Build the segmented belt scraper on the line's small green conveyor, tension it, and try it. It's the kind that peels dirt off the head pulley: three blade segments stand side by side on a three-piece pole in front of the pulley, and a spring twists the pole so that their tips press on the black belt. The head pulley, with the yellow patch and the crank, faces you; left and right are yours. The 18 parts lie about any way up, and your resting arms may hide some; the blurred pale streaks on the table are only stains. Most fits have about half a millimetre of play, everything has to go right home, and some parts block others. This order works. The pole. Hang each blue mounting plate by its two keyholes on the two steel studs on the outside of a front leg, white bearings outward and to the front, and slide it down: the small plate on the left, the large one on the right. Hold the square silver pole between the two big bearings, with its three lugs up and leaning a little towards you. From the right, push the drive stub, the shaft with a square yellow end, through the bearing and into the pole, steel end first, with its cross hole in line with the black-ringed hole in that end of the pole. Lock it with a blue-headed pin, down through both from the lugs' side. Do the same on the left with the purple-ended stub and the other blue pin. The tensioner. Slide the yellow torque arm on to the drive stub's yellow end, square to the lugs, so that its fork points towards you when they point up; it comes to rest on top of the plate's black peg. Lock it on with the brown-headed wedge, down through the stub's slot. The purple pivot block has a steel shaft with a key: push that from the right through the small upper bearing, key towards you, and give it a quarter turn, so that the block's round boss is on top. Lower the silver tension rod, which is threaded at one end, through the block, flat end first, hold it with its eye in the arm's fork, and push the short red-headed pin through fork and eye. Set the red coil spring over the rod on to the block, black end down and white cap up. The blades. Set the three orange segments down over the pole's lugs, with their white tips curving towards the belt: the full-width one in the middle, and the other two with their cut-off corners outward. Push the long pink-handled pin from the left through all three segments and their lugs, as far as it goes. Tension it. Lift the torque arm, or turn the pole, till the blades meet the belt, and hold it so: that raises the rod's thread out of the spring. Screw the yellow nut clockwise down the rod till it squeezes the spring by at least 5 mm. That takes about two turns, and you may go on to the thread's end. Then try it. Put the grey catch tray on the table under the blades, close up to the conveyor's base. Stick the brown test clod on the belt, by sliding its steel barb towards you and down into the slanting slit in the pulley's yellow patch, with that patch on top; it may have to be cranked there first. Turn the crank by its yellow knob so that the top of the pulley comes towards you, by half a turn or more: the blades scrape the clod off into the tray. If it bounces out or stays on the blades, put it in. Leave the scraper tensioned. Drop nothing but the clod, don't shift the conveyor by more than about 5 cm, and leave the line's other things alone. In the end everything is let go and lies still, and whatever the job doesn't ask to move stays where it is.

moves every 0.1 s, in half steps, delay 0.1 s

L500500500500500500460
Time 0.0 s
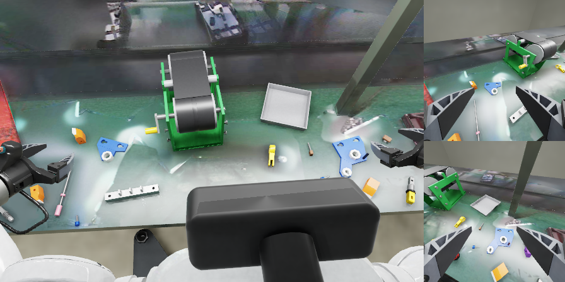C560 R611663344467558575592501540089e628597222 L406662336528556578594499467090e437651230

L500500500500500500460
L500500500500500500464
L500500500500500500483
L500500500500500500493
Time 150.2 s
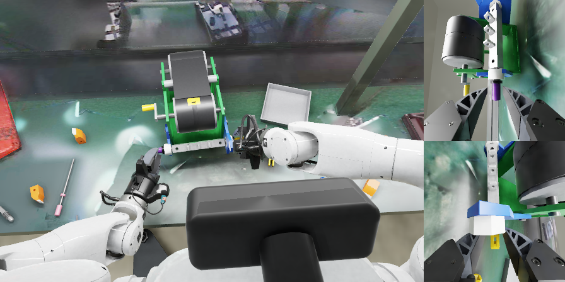C560 R519696363454575548490442581030e609613297 L460697353524519595504598480039e402626256

R512492497 L495500486
R512492499 L495500488
R512494499 L495502488
R512494499 L495500488
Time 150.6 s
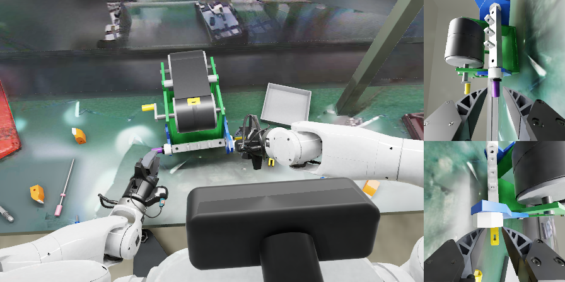C560 R520694362454575548490442581030e611612296 L459697351524519595504598480039e401625255

R512494499 L497500488
R512494499 L497500488
R510494499 L495500488
R510492499 L495500488
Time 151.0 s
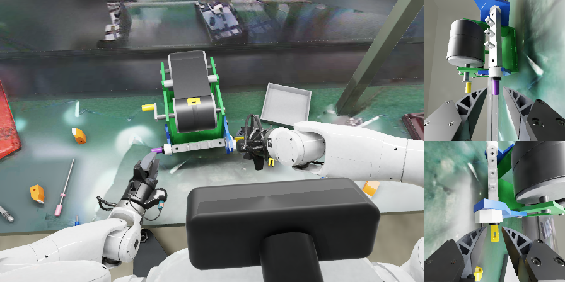C560 R521693361454575548490442581030e612611295 L458696349524519595504598480039e400624255

R510492499 L495500488
R512494499 L497500488
R510496499 L497502490
R510498501 L498502494
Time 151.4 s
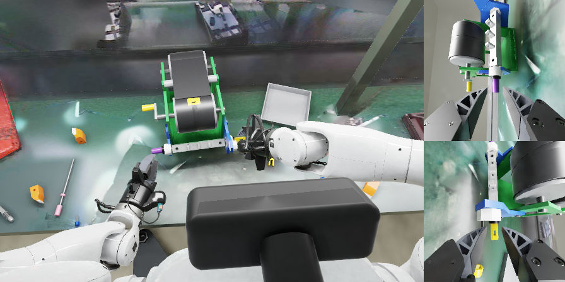C560 R521692360454575548490442581030e613610294 L458696347524519595504598480039e400623254

R508500503 L498502496
R508500503
R506500502
R506500502
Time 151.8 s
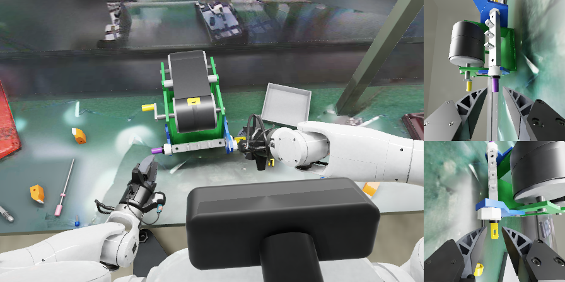C560 R522691360454575548490442581030e614610294 L458696347524519595504598480039e400623254

R506502502
R506502502
R506502502
R506502502
R506502502
R506500502
R504500502
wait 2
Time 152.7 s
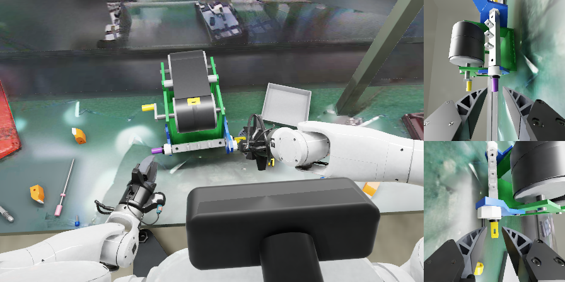C560 R522691360455575548490442581030e614609294 L458696347524519595504598480039e400623254

hold
R510508497496498494500e500494502
R537528485491492483500e504480506
R578550472484486469500e507464509
R627566460477484454500e512450507
R668564457472484446500e514442505
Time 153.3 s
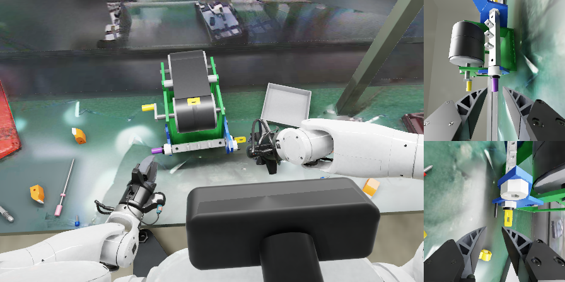C560 R533698356465585538476452585030e614605295 L458696347524519595504598480039e400623254

R698550451468488441500e514438501
R710528454470494442500e514440495
R698510453474498448500e515448493
R662498460479502460500e511460491
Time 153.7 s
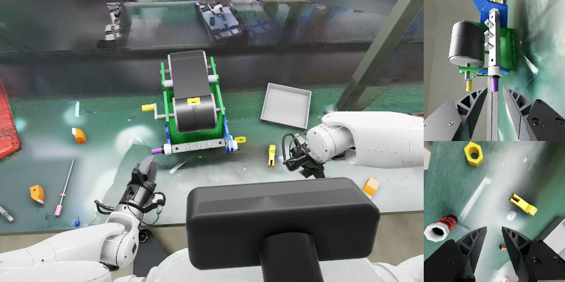C560 R571707346500599516457486589030e617593296 L458696347524519595504598480039e400623254

R602494474486502475500e506476494
R543496489493500489500e502490498
R510500495
hold
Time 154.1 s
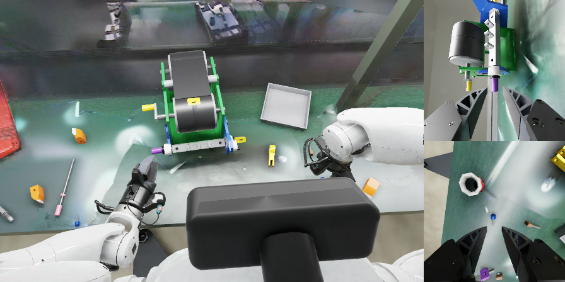C560 R589706341515599507456500590030e618589294 L458696347524519595504598480039e400623254

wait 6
R492518495495504514506
R485534493490506523506
R494528498493508517500
R496522500495506510500
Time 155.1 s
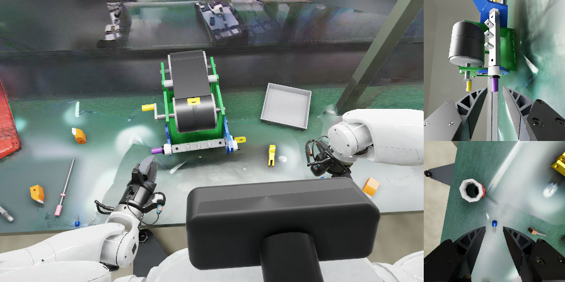C560 R587710340506600502458500591035e619590294 L458696347524519595504598480039e400623254

R496522502497504508500
R494524500497502508500
R494518502498502506500
R496514502
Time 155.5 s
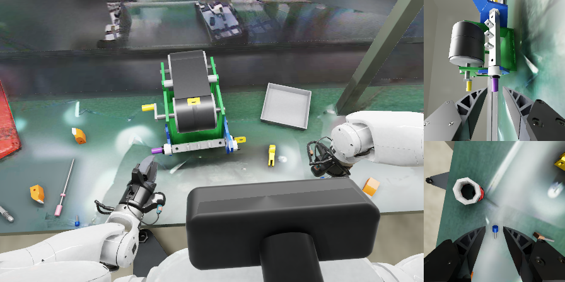C560 R587714339500600500460501592035e618593294 L458696347524519595504598480039e400623254

R496512504
R496514502
R494514502
R494514502
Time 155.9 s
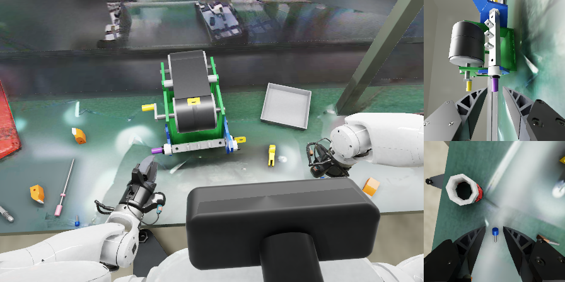C560 R587717339500600499461501592035e617594295 L458696347524519595504598480040e400623254

R496508502
R496504502
R496502504
R496500502
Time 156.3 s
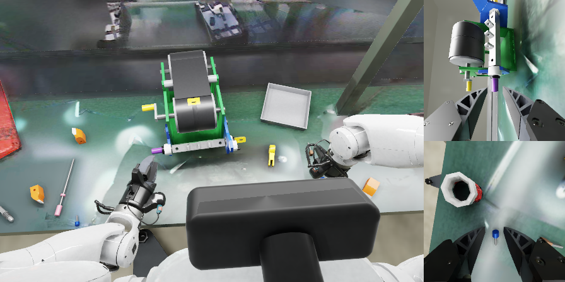C560 R587718339500600499461501592035e617595296 L458696347524519595504598480040e400623254

R496500502
R496500502
R496500504
R496500504
R496500504
R496500502
R496500502
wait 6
R498500500500500500464
R500500500500500500464
R500500500500500500478
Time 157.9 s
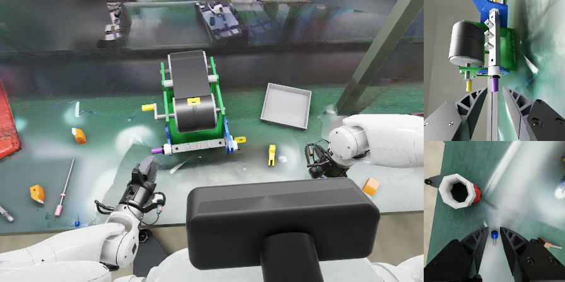C560 R586718340500600499461500592017e617595296 L458696347524519595504598480040e400623254

R500500500500500500489
R500500500500500500490
R500500500500500500490
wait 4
R500480500
R500460500
R504448504
